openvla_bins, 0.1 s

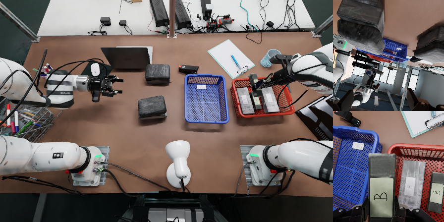R 497 -128 777, -32 22 92, 94 -9 34, 42. L -248 -142 807, 97 3 23, -11 -81 57, 88. Camera 933, -2 -32 -95

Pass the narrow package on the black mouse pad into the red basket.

138 129 128 125 135 128 5 128 128 128 107 127 123 255
